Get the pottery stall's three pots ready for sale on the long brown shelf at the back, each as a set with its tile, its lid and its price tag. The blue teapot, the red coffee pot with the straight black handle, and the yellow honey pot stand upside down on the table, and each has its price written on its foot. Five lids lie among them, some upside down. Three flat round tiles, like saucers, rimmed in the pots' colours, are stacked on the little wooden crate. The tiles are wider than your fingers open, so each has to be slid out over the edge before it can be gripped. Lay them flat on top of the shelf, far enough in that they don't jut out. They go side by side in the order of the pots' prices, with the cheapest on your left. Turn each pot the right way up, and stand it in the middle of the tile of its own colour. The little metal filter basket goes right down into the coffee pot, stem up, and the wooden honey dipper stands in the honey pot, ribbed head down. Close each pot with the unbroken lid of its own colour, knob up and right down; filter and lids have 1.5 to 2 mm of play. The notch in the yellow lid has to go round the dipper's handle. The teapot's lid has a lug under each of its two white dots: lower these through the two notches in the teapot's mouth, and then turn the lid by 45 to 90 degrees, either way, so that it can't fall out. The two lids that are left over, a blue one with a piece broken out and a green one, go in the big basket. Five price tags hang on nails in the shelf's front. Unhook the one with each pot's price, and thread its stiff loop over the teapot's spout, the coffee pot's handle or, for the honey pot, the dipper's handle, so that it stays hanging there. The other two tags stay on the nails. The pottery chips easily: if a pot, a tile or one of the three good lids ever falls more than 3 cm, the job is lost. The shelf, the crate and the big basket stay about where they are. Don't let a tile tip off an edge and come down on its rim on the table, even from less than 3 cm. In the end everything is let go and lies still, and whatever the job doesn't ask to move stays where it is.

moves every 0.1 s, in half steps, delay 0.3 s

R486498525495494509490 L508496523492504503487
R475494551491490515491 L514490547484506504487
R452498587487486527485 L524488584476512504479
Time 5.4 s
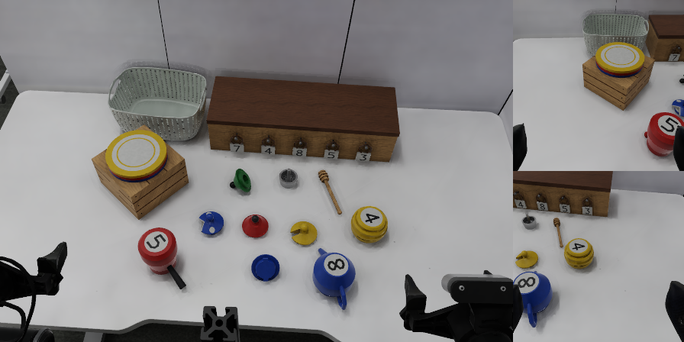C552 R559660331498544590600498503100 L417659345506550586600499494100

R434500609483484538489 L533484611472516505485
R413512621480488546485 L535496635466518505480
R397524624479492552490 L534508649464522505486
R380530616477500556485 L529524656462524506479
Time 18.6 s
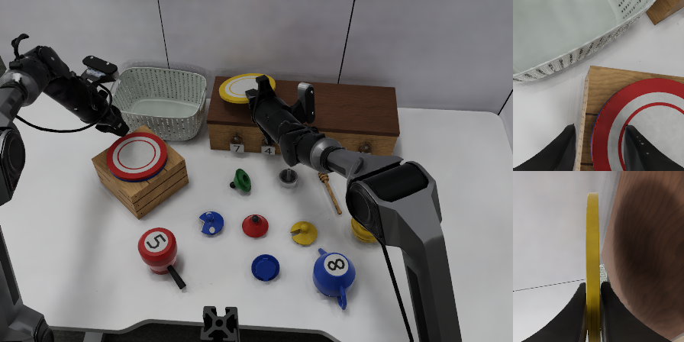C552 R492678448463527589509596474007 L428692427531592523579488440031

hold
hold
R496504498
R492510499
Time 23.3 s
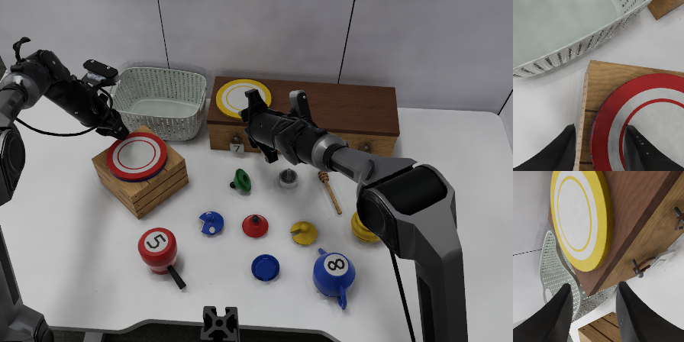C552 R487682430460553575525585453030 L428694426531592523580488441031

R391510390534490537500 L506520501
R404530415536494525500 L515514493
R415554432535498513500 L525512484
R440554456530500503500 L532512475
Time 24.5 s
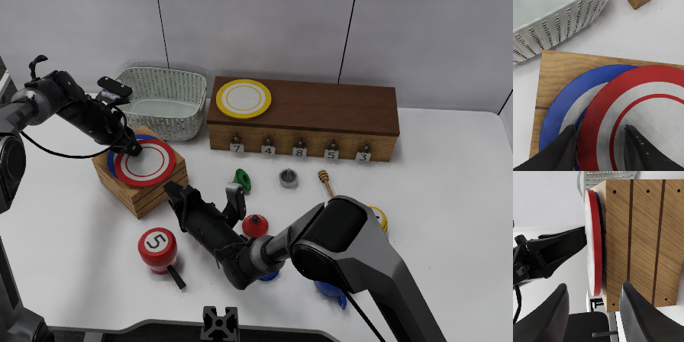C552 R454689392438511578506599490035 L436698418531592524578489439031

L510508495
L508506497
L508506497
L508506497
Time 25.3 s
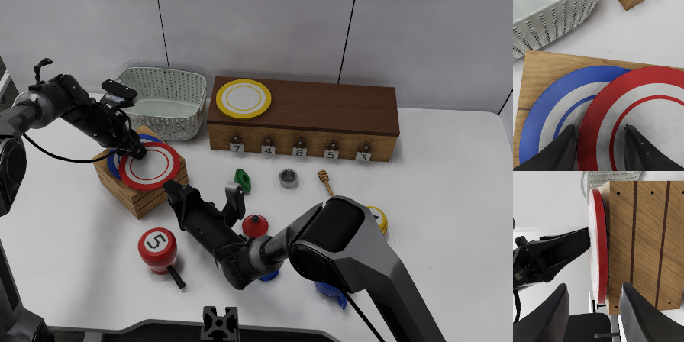C552 R453689393438509578505600492035 L437698417532592524579489439031

L502504496
L502504498
L500504498
L500504498
L500504498
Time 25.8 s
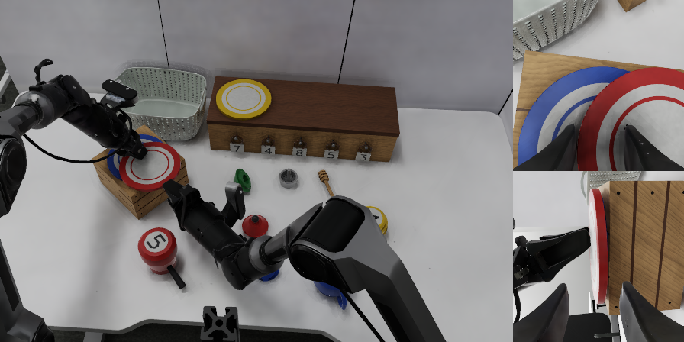C552 R453689393438509578505600492035 L438698417532592524579489440031

L500504498
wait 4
R497502510 L496492502
R492504523 L491482507
R485506534 L472472527
R483510536 L458466542
R484512526 L458464542
R484510520 L454468543504496502500
R486510517 L456474540504496502500
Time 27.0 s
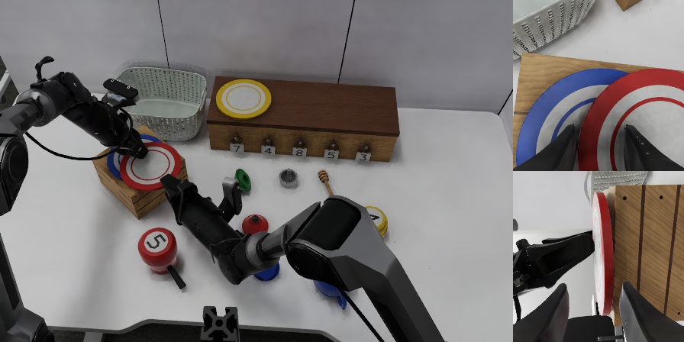C552 R452688397439508579503600493035 L437698418533592522578487439031

R486508517 L459476538506498501500
R489508515 L461476534506498501500
R493508509 L470476525506498503500
R493508509 L478476518506498503500
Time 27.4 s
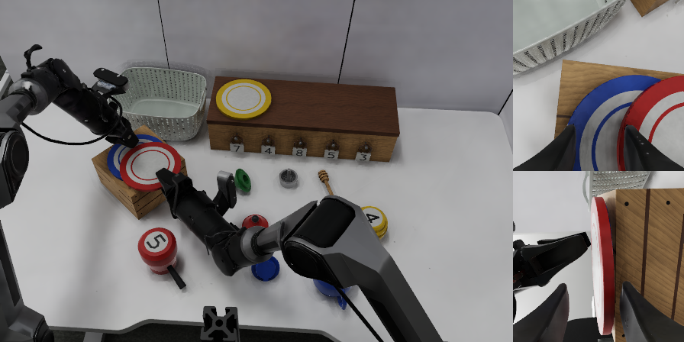C552 R449689400439508579503600492035 L432696424533592521578486440031

R491508511 L483476514508500501500
R489508511 L485476513508498501500
R493508509 L487478513508498501500
R498508504 L487476513506498501500
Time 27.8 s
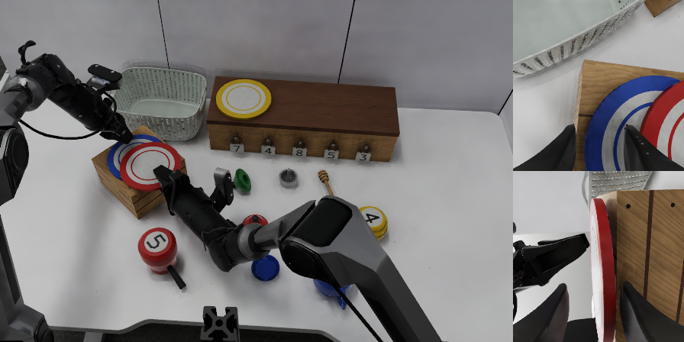C552 R448689402439508579503600492035 L429696426532592520579486440031

R500502502 L489478513506498501500
R500498500 L491482509
R500494500 L496490502
R500488500 L498494500
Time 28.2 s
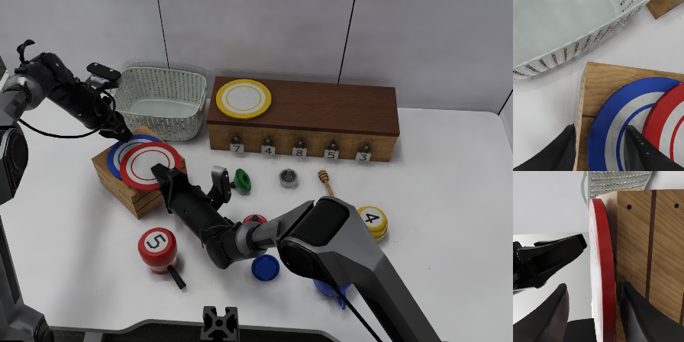C552 R446690403439508579503600492035 L429695427532592522579487440031

R500488500500500498465 L500496500
R500486500500500500465
R500488500500500500480
R500494500500500500494
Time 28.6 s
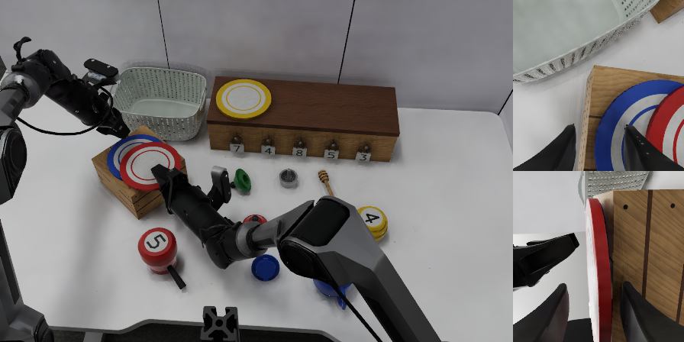C552 R446690403439509578505600492028 L428694428532592523579488440031

R500500498498498498494
R500498500500500498494
hold
hold
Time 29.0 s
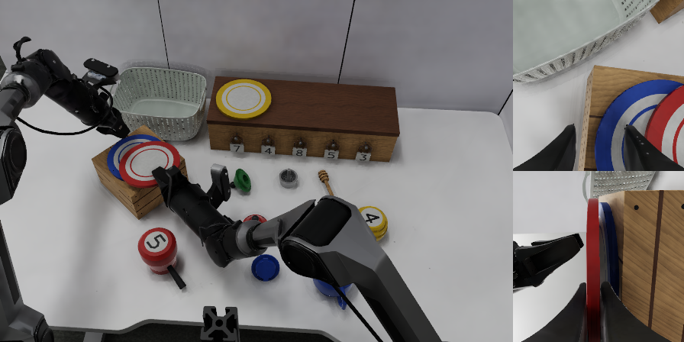C552 R446689404439509579504600492007 L428694428532592523579488440031

hold
hold
hold
hold
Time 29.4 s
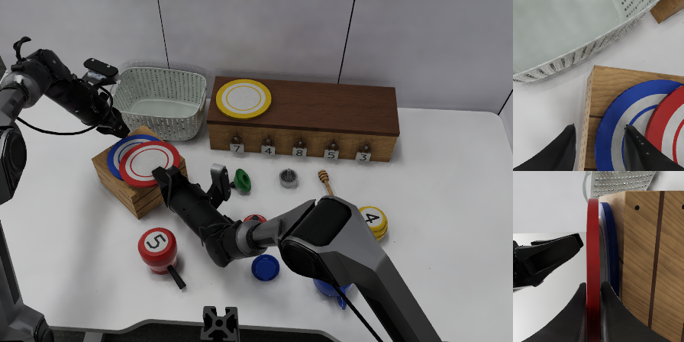C552 R446689404439509579505600493007 L428694428532592523579488440031

hold
R514480499
R528460495500504500494
R560448514502516500494
R584436540506526499494
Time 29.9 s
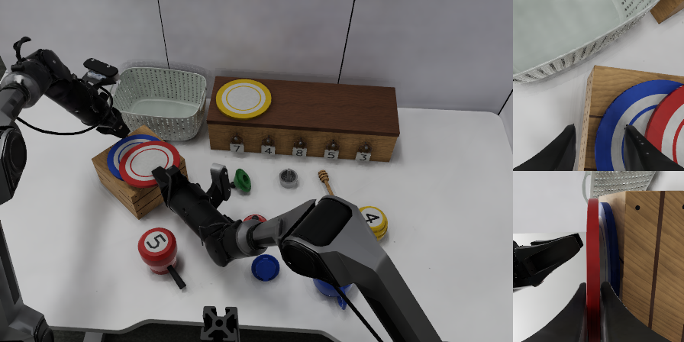C552 R446689403439510579505600492007 L428694428532592523579488440031

R617436565506538499494
R638440577504544498494
R654446580500546500494
R662452577496548500494
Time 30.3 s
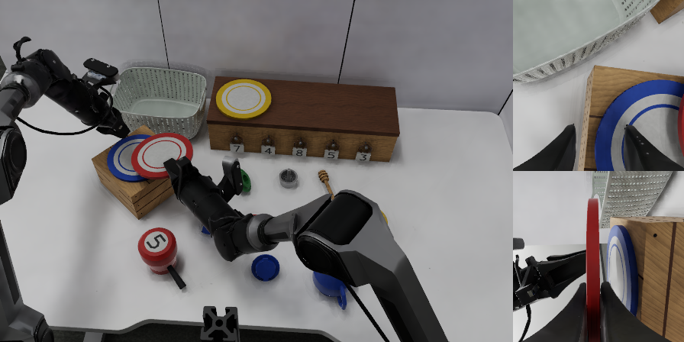C552 R458681407448511585507599491007 L428694428532592523579488440031

R666462577493546507494
R666470575489544509494
R658488581485540513494
R651502586483536514494
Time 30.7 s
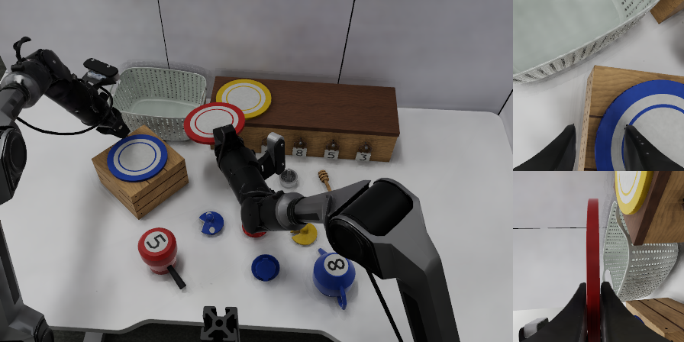C552 R483673421472513595504599487007 L428694428532592523579488440031

R627514584484530505494
R608518580490526497494
R578522561493520489494
R556526543495514484494
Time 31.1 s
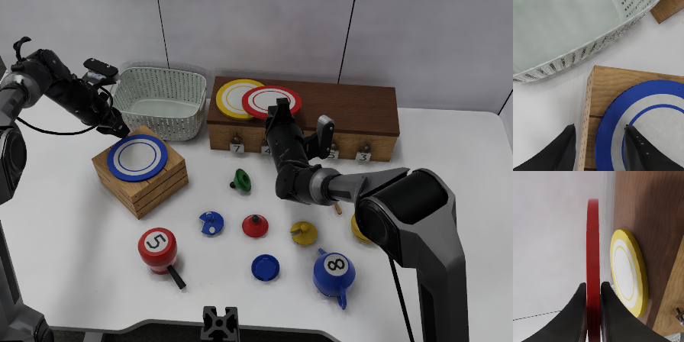C552 R507673434490521597495597478007 L428694428532592523579488440031

R530516523499508488494
R513506513501504492494
R505498510
R505494508
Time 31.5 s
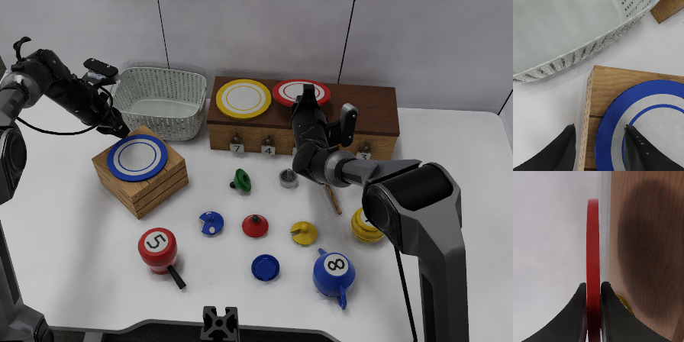C552 R520677443502527596498596473007 L428694428532592523579488440031

R503494508
R503496506
R503496506
R504498504
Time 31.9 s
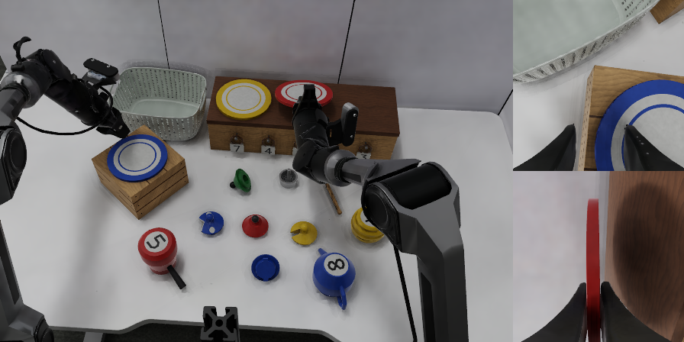C552 R520678444503527596499596473007 L428694428532592523579488440031

R504496504
R504496502
R502496502
hold
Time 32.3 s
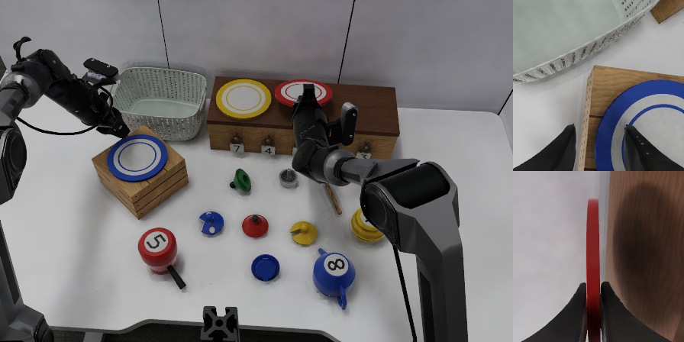C552 R520678444503527596499596473007 L428694428532592523579488440031

hold
hold
hold
R500504502
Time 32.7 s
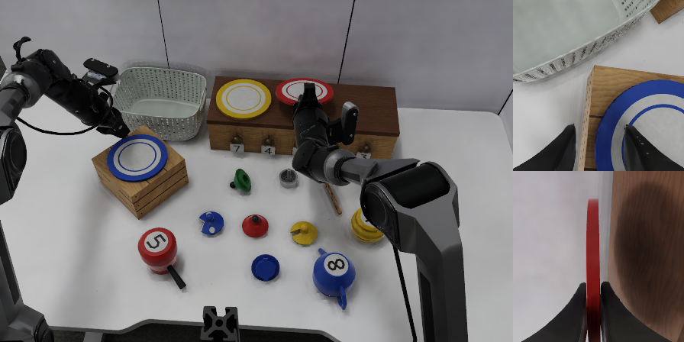C552 R520677444504526596499597474007 L428694428532592523579488440031

R500510504
R501518506
R499522508
R497520508
R497518508
R499510506500500502514
R498504502500500502509
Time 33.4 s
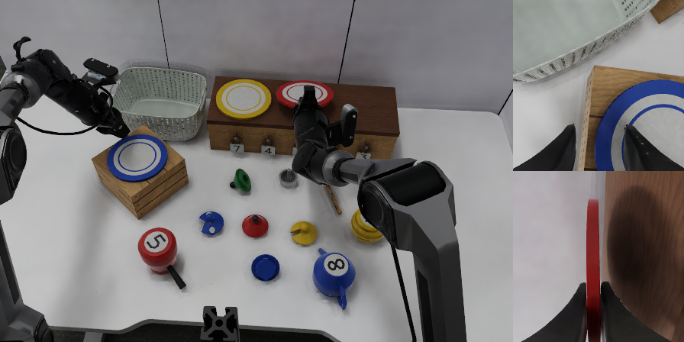C552 R521681446504527596499596473007 L428694428532592523579488440031

R498500500500500502505
R498502500
hold
hold
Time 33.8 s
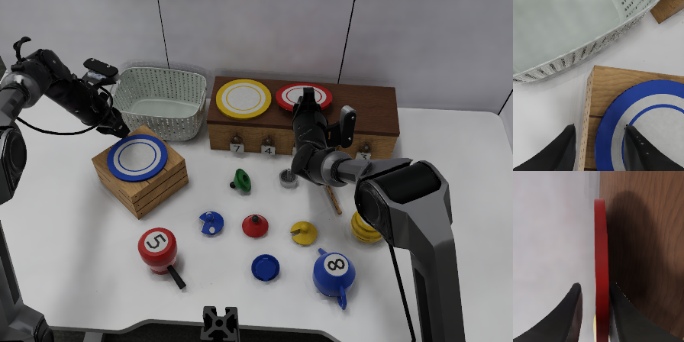C552 R521682446505526596499597474016 L428694428532592523579488440031

R500502500492500501515
R502500502484500500515
R502504500474500500507
R502502496466500501500
R497502492468498501500
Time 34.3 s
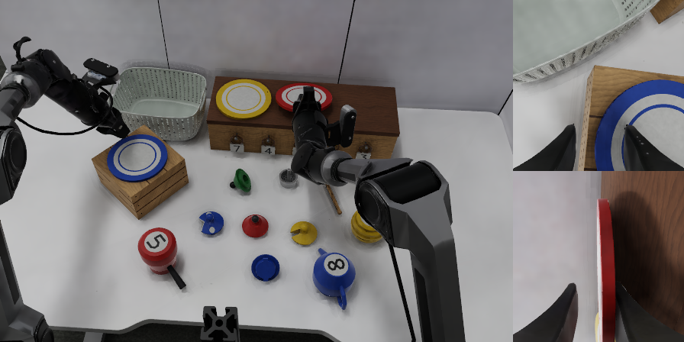C552 R521682447505528596499596472029 L428694428532592523579488440031

R495504490470496503500
R490508481476494502500
R485508473480494504500
R485500467488494503500
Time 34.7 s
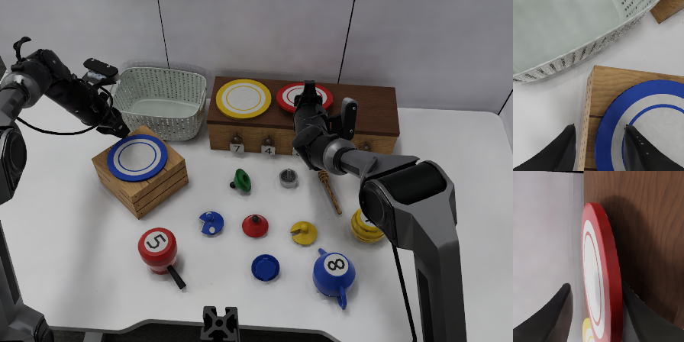C552 R522683447506544590499590456030 L428694428532592523579488440031

R485496465492494503500
R487498465494496503500
R485498467496494502500
R485492465496496502500
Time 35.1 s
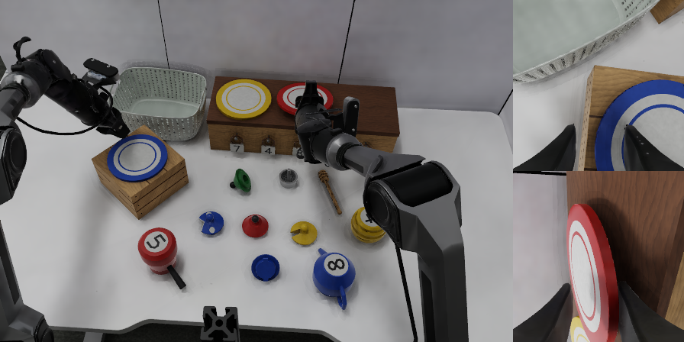C552 R523684444507550586498586450030 L428694428532592523579488440031

R486484463
R487484471
R490492481
R491502487
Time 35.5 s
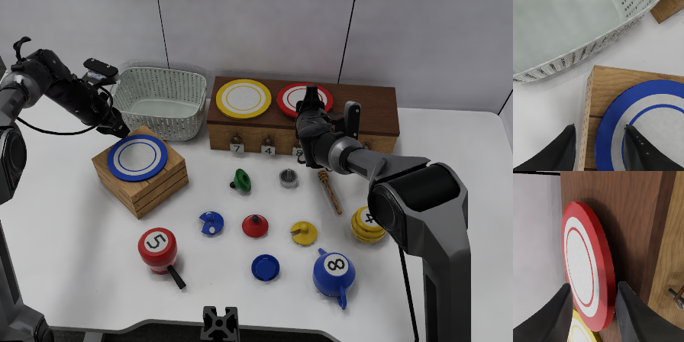C552 R522683441506551586498586449030 L428694428532592523579488440031

R491508487
R491508489
R491506489
R491504491
